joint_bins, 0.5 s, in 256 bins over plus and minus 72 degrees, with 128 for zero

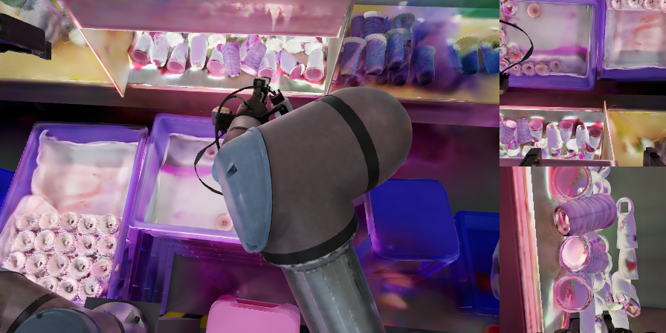R joints 122 -37 107 -227 -130 105, 613 38 66, 94 -17 -30, 30 -5 95, 22. L joints 72 -127 113 -103 -81 -16, 375 366 416, 49 0 -87, -1 100 0, 88. Camera 72 3 751, 41 7 -91, 9 -100 -4

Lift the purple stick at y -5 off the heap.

123 136 116 127 133 124 65 128 128 128 128 128 128 255
